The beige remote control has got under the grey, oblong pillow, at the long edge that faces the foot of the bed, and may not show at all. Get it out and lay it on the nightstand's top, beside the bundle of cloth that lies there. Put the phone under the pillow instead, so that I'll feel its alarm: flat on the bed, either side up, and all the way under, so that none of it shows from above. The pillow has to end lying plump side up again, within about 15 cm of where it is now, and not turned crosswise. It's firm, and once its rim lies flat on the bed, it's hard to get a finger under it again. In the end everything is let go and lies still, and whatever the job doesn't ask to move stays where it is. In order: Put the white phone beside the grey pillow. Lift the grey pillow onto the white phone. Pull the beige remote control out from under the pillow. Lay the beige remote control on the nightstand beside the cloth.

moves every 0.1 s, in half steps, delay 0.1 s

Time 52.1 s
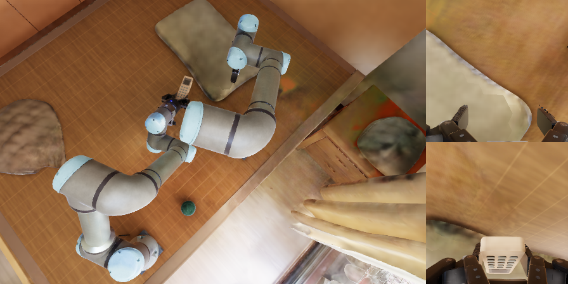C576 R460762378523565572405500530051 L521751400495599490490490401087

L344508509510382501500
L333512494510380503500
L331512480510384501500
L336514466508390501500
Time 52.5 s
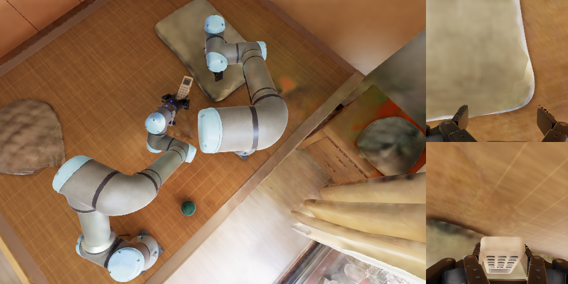C576 R460762378523565572405500530051 L491753400499600495560496420087

L353512456508402501500
L375512454506416501500
L406508459504436502500
L439506472502460502500
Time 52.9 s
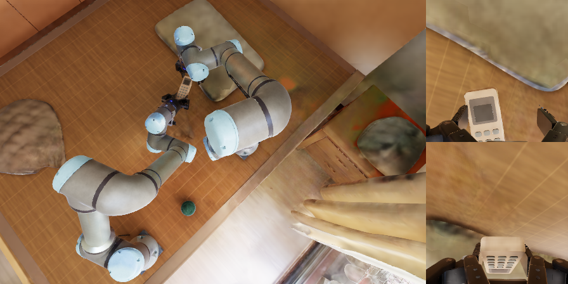C576 R460762378523565572405500530051 L468755392500600499593499463087

L473502487502482500500
L492502497
hold
hold
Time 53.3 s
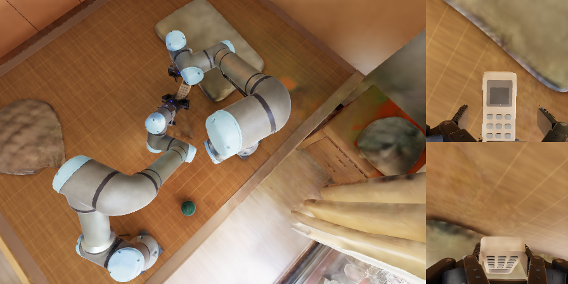C576 R460762378523565572405500530051 L465755391500600500595500470087

hold
L498518500
L494552499500502500500
L496568496
L497546494
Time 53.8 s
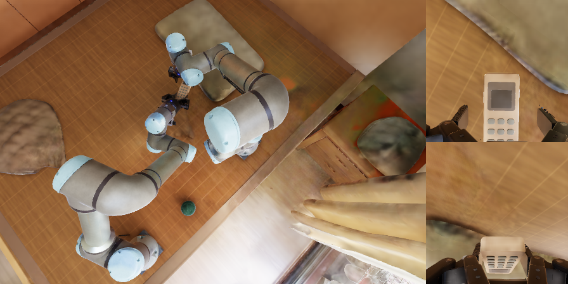C576 R460762378523565572405500530051 L464762391500600500595500469087

L500516498
hold
hold
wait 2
L500500498500500500460
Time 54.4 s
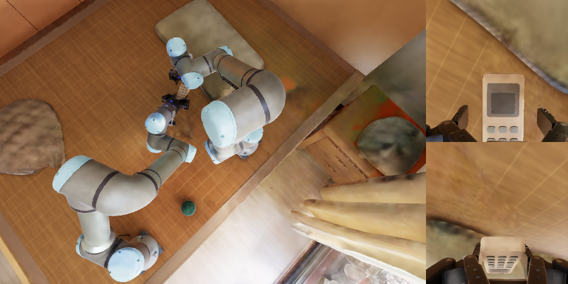C576 R460762378523565572405500530051 L464764391500600500595500469087

L500500498500500500460
L500500500500500500460
L502500500500500500460
L502500500500500500460
